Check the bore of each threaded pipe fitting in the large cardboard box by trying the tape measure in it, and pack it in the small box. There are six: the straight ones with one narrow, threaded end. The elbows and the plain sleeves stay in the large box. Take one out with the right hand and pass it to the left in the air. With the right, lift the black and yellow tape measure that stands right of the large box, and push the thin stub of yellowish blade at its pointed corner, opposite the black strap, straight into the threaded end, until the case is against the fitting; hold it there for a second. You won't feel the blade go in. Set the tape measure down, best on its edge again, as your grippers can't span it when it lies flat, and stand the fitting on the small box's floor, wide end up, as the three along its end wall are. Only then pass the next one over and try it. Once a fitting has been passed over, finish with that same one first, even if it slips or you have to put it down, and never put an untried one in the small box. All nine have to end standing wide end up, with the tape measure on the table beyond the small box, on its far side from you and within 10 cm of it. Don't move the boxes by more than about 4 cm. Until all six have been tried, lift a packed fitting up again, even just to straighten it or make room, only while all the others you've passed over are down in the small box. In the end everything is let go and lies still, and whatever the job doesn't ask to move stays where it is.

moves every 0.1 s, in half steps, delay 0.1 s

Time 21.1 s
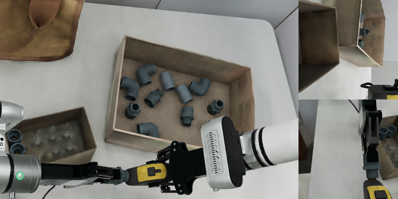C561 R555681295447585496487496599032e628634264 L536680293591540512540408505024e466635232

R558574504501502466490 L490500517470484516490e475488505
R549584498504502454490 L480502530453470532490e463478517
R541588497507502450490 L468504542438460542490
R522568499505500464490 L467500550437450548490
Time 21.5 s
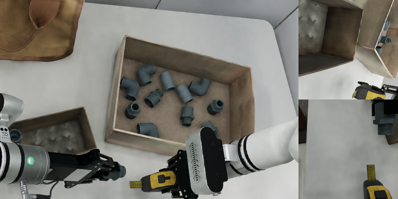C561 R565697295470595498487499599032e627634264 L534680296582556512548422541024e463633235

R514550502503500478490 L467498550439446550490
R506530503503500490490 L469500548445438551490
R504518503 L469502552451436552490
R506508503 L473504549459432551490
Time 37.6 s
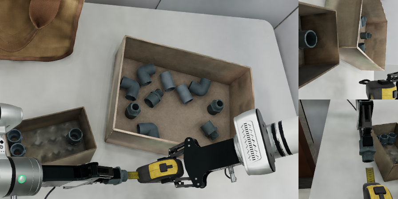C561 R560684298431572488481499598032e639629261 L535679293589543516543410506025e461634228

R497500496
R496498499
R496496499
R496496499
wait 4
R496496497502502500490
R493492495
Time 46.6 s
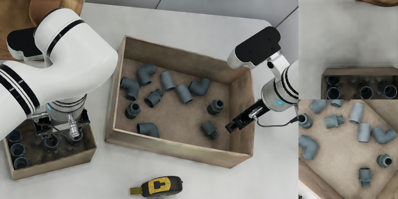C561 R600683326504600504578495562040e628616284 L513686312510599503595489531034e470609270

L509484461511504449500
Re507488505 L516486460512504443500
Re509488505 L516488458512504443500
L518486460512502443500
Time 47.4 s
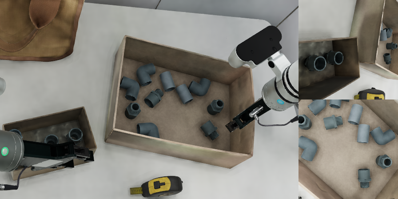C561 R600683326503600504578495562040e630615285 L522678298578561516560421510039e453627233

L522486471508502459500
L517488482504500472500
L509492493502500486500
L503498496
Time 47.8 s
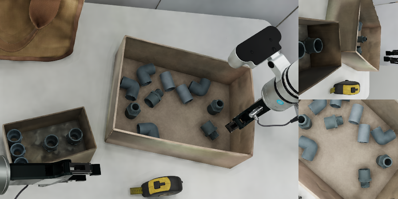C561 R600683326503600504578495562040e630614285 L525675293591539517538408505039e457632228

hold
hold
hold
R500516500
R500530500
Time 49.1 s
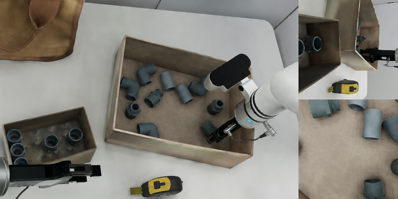C561 R601710328503600504578495562040e626623279 L525675292591537517537407505039e458632227

R498510498498498500460
R501506496498498500460
R498502498500500500473
R498502498500500500481
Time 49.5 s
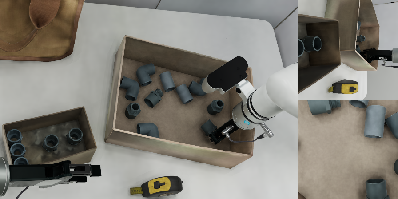C561 R601712328504600504578495562020e625624279 L525675292591537517537407505039e458632227

R498502498500500500481
R498502498500500500481
R498482498
R498464498
R502426500500494502490
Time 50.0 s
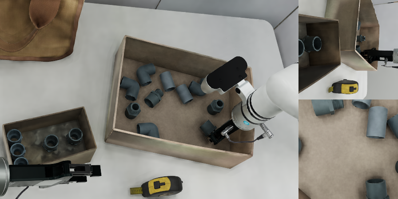C561 R600711327504600504578495563020e626623280 L525675292591537517537407505039e458632227

R502394500499490504490
R494384499499476508490
R489388492498466512490
R457416478500460516490e509486507
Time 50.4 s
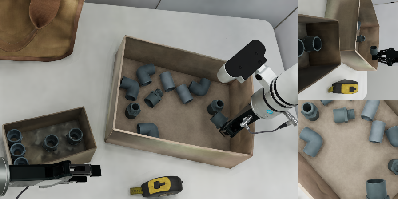C561 R599694326500600503571498570020e630618282 L525675292591537517537407505039e458632227

R430444464502458516490e494504501
R401474442500458518490
R389484439502458518490
R386494436504456519490
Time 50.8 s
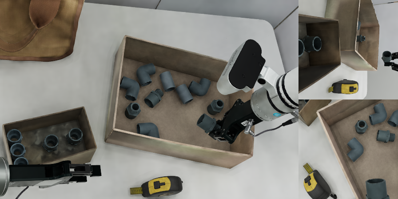C561 R583680318486599502544505590020e629618282 L525675292591537517537407505039e458632227

R384498436504456519490
R384504436506458519490
R382508436508458519490
R387512438508460519490
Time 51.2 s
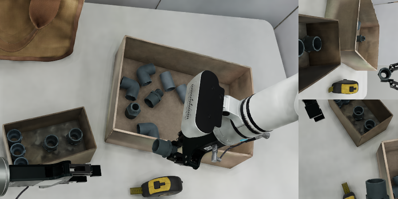C561 R563680306475597499517506598020e624622281 L525675292591537517537407505039e458632227

R393512443508462519490
R419506459506472515490
R445502472505482509490
R475502489503492504490
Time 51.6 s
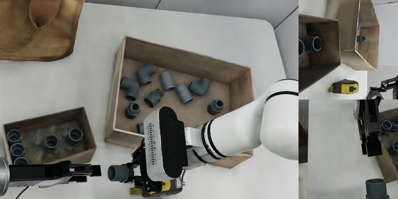C561 R542683295464593496490501599019e616627279 L525675292591537517537407505039e458632227

R491500495
hold
hold
hold
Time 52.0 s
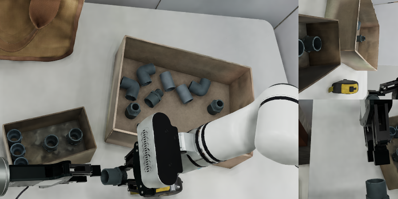C561 R540683294462593496487499599019e615627278 L525675292591537517537407505039e458632227

L508504501502498502500
L516506502501496504500
L526514501501494508500
L532518502501492510500
L534518505501494506500
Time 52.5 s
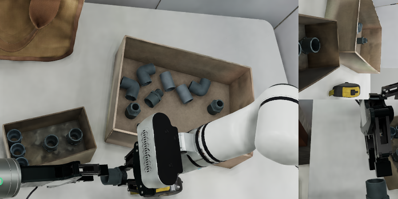C561 R540683294462593496487499599019e615627278 L528676293589540520540408505039e459633225

L528518504
Re505490509 L520512503
Re507490511 L514508502
R501498504 L506506501498498500461
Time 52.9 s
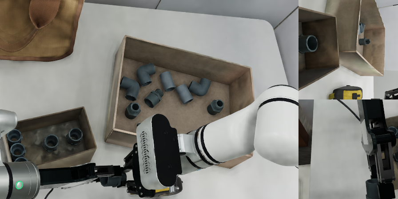C561 R540683293462592495487500599019e616627279 L534679294588542522542409505039e463635223

L502504500498498500461
L500502500500500500474
L500500500500500500477
L500500500500500500477
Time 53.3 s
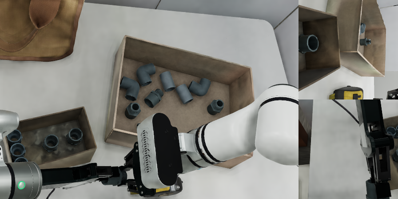C561 R540683294462592496487499599019e616626279 L535679294588542522542410505025e463635223

L500500500500500500477
R500500500500500500519
R500500500500500500519
R500500500500500500516
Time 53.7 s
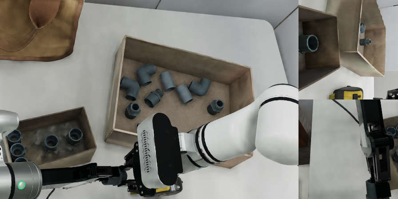C561 R540683294462592496487499599027e616626279 L535679294588542522542410505025e463635223

hold
hold
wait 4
R508496501
R516492502
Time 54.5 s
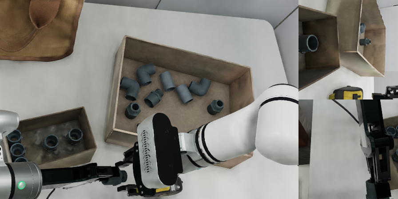C561 R540683294462592496487499599037e617626279 L535679294588542522542409505025e463635223

R541492508
R561492510 Le488494498
R587512512499502496515 Le486494498
R600526509499502496515 L496500501
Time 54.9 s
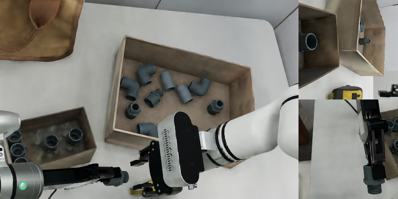C561 R549682295462592495486499599039e624626277 L535679294588542522542409505025e462635223

R606536510501504496509
R604538508501504496500
R580530507
R554520505
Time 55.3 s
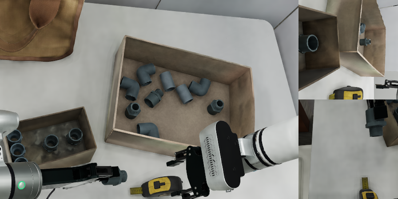C561 R568689296465594495486500599051e637626270 L535679294588542522542409505025e462635223

R524508503
R510502503
R501498504
hold
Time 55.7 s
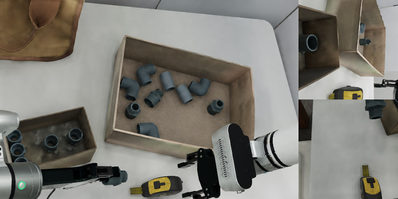C561 R573691296465594495487500599051e640625267 L535679294588542522542409505025e462635223

Re492506499
Re492506499
hold
hold
hold
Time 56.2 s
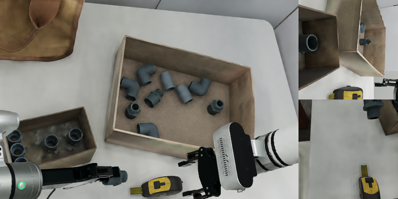C561 R573690296465594496487500599051e640626266 L535679294588542522542409505025e462635223

R496512499500500498500
R492524499
R483546494
R475564493
R473564492
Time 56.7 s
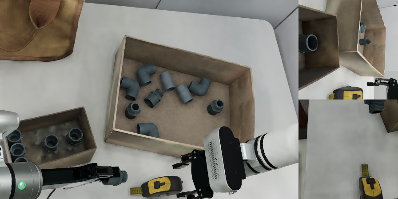C561 R572697296466594496487499599051e638628265 L535679294588542522542409505025e462635223

R475554495
R482536498
R488520496
R492508497500498500460
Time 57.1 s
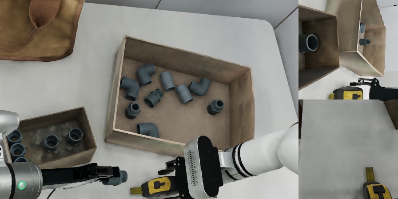C561 R568707296466594496488500599051e634632263 L535679294588542522542409505024e462635223

R496504497500498500460
R498502500500498500461
R498500500500498500469
R498500500500500500469
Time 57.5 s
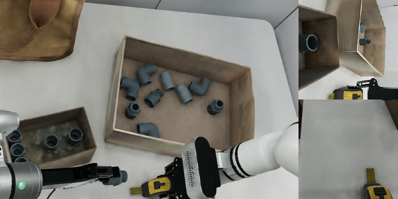C561 R567707296466594496487500599032e634632263 L535679294588542522542409505024e462635223

R498500500500500500469
R498490500
R498480500499500504490
R492458503498498516490
R489442509497496524490
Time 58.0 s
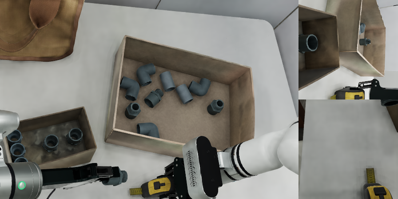C561 R566705295463593495486500599032e634632263 L535679294588542522542409505024e462635223

R485436508495496534490
R483436510492494541490
R483442510491498539490
R477440507493498535490e501502496
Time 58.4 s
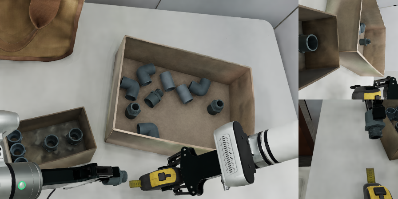C561 R563694296445583490481500598032e639630262 L535679294588542522542409505024e462635223

R478454499495498524490
R480470495496498514490
R488482498499498508490
R496490501
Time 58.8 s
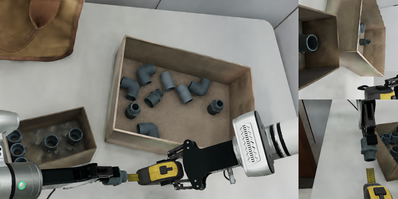C561 R560685297431571486480500598032e639630261 L535679294588542522542409505024e462635223

R498496500
R498496500
R498496502
R498496502
R498496500
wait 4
R494498499
R490494499
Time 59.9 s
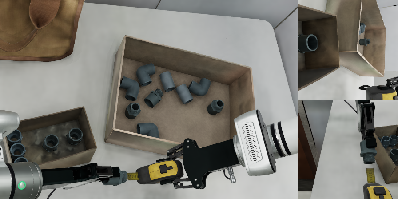C561 R559684297430570486480500598032e639630261 L535679294588542522542409505024e462635223

R490494499
R490496499
R488498498
R488496496
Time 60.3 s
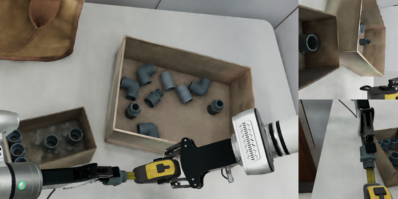C561 R557683297430570486481500598032e638630262 L535679294588542522542409505024e462635223

R488496496
R488498496
R488498496
R488498496
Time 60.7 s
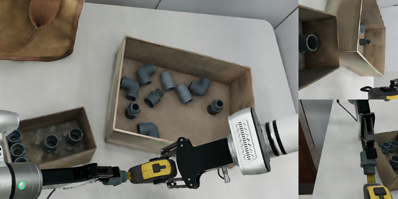C561 R555682297430570486481500598032e637630262 L535679294588542522542409505024e462635223

R486496498
R488498498
R490498497
R490498497
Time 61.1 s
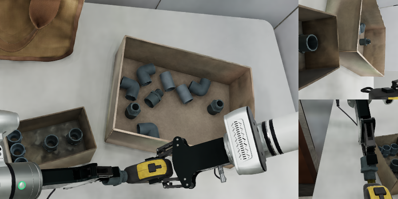C561 R553680296430570486481500598032e637630263 L535679294588542522542409505024e462635223

R490498497
R492500499
R490498497
R488498496
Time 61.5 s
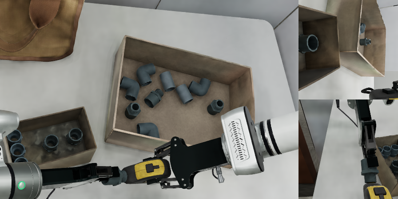C561 R552680296430570486481500598032e636631263 L535679294588542522542410505024e462635223

R500500500
R500500500500500500490
hold
hold
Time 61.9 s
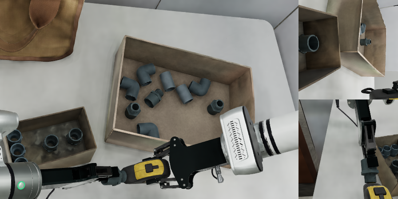C561 R551680296431571486481500598032e636631263 L535679294588543522542410505024e461635223

hold
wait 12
R504502501
R510506501
R530520504500500498490
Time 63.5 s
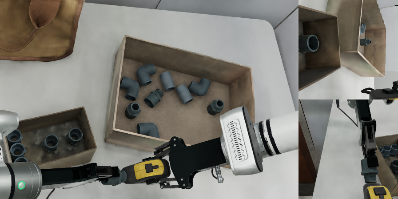C561 R551680296431571487481500598032e636630263 L535679294588542522542410505024e462635223

R548534506501502494490
R558560504503506474490 L489504505497498508490
R558576502508508459490 L483504510496498514490
R549582497510506453490 L465504523492496531490
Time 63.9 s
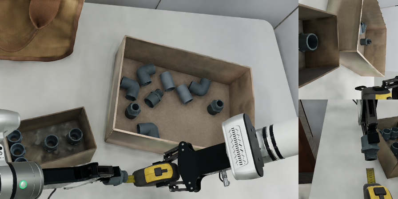C561 R558687297436576488482500598032e638630261 L535679294588543522543410507024e461635223

R545584498511508449490 L451506534488496545490
R529568498507504463490 L439502546491498555490
R516550502505500478490 L433502547488496559490
R510532503501502490490 L433500549490496559490
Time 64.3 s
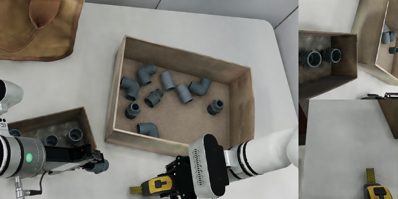C561 R566704295463593495486500599032e635632262 L526680300568571519568429519024e454627235

R504518503 L431504549488496559490
R504510503 L435504550490498559490
R508506501 L434504552490496559490
R508504501 L441504551490494557490
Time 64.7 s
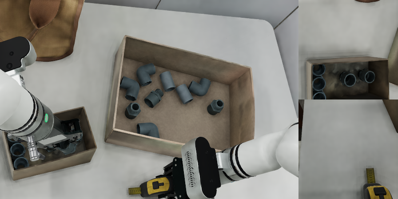C561 R566707295465594496487499599032e633632262 L513682308533594511589465528024e455615256

R508504501 L445502549491494553490
R508504501 L467500536493498537490
R508504503 L480498526497498524490
R506502503 L490498513498500512490
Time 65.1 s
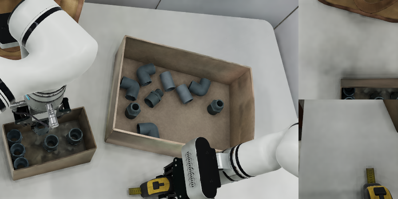C561 R567707295465594496487499599032e634632262 L502683316502600505594497533024e467606271

L497498506
hold
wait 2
R500500500502500500515 L498512502
R500500500502500500515 L500526502
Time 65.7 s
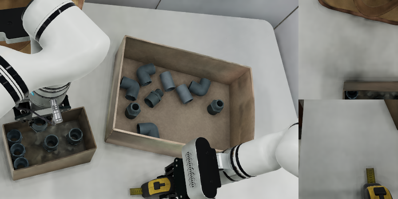C561 R567707295466594496487499599032e634632262 L502683317498600505594500533024e469605273

R500500500500500500513 L500552502
R500500500 L500572502500498500490
R506480501 L499576504
R514462500 L501574506
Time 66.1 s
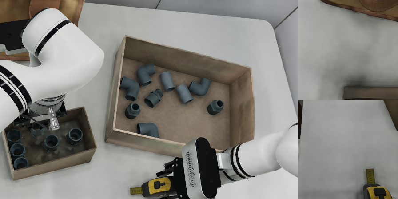C561 R567706295466594496487499599045e634632263 L501694318498600505594501533024e472609272

R523434509503498496500 L499560506
R529414512503496490500 L499550504
R527402524508492483494 L501534504
R524404530511488477494 L502522500
